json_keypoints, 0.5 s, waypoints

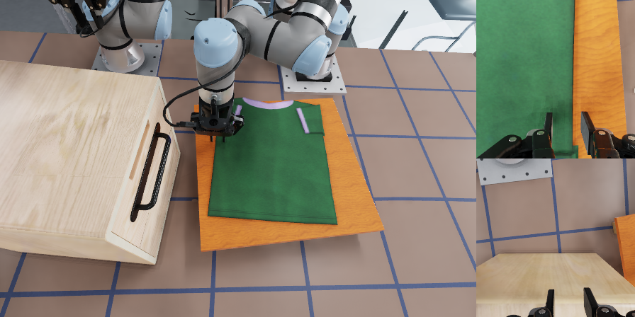R 344 -241 408, 0 0 -100, 7 100 0, 31. L 416 2 126, 0 1 -100, -6 -100 -1, 31. Camera 809 14 713, -48 6 -87, 2 100 6
{"right": {"points": [343.1, -241.5, 528.1, 341.7, -266.9, 408.0, 345.3, -215.5, 408.2]}, "left": {"points": [416.0, 1.1, 245.5, 414.5, -23.6, 125.3, 417.7, 27.4, 125.7]}}

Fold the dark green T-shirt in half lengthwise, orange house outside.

{"right": {"points": [343.4, -241.4, 528.2, 342.0, -266.9, 408.1, 345.6, -215.7, 408.2]}, "left": {"points": [415.9, 1.2, 241.9, 415.3, -7.9, 121.8, 416.6, 12.1, 122.0]}}
